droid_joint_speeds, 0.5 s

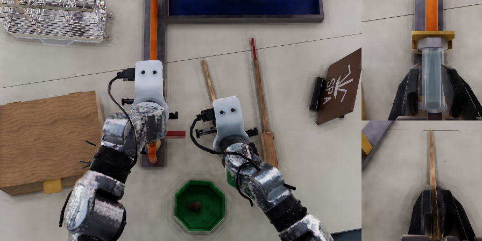R joints -27 -23 24 4 46 35 -28, 389 -116 9, 85 6 -53, 7 -100 0, 6. L joints -74 7 -33 55 -72 53 39, 422 7 42, 57 -9 -82, -14 -99 0, 23. Camera 72 8 930, 32 -5 -95, -16 -99 0

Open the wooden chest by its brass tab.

[0.14, -0.14, -0.21, -0.59, 0.31, 0.42, -0.29, 0.56, 0.15, 0.15, 0.29, -0.65, -0.37, 0.36, 0.63, 0.53]
